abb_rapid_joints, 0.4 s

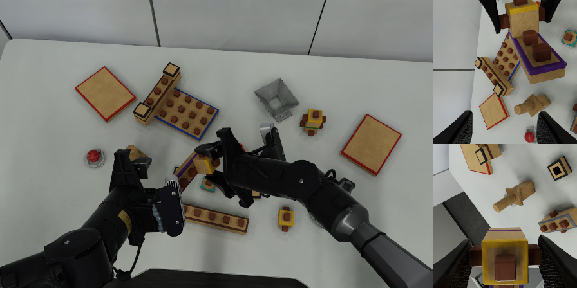R joints 36 95 -62 61 26 35, 311 27 209, 33 72 -60, -58 -35 -74, 53. L joints -61 67 -53 47 55 6, 251 122 270, 73 -13 -67, -68 -13 -72, 51. Camera 28 -14 943, 40 4 -92, 9 -100 0
T_ROB_R: MoveAbsJ [36.1,95.0,-61.6,61.3,26.1,34.7], vmax, fine, tool0;
T_ROB_R: g_MoveTo 53.1;
T_ROB_L: MoveAbsJ [-61.3,67.1,-52.9,46.6,55.0,6.3], vmax, fine, tool0;
T_ROB_L: g_MoveTo 51.3;

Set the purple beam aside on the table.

T_ROB_R: MoveAbsJ [37.2,92.1,-60.5,68.4,24.4,38.1], vmax, fine, tool0;
T_ROB_R: g_MoveTo 11.9;
T_ROB_L: MoveAbsJ [-61.5,67.5,-53.3,47.1,54.9,5.5], vmax, fine, tool0;
T_ROB_L: g_MoveTo 51.7;
